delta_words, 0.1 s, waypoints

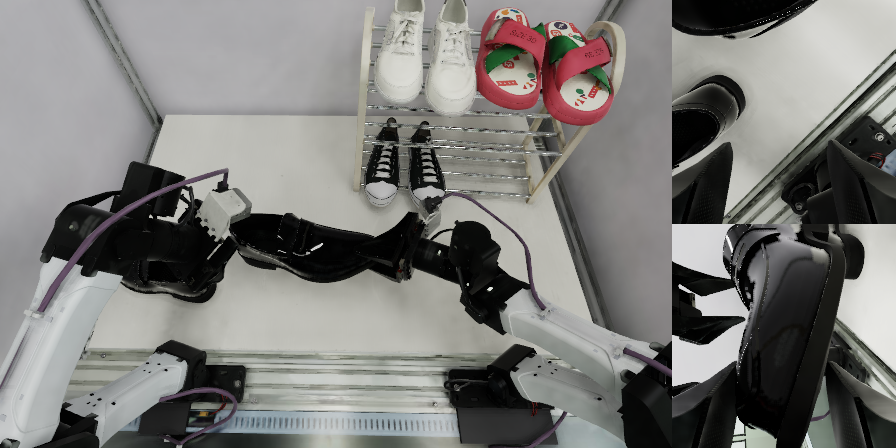R 49 645 319, -88 16 45, 20 98 3, 49. L -222 616 287, 34 87 36, 66 5 -75, 55. Camera 861, 0 86 51, 100 1 0

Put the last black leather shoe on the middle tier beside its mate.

R right 31 up 7 away 8 cw 17 tipleft 2 close 42 L left 26 up 5 away 19 tipaway 4 ccw 19 tipleft 2 open 6
